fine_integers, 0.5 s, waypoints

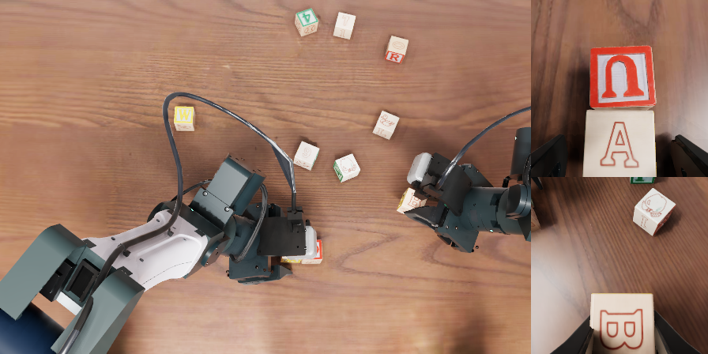R 263 -195 79, 27 58 -77, 90 -43 -1, 29. L 209 -9 14, -2 -63 -77, -100 1 2, 60. Camera 26 37 894, 32 -2 -95, 0 -100 2
26273,-19534,7903,-22386,-14153,-8074,2902,20868,-851,1443,18175,-18198,6320,6013

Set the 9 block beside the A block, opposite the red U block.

26272,-19534,7902,-22386,-14153,-8073,884,23867,-1113,9612,17456,-18854,6695,6018
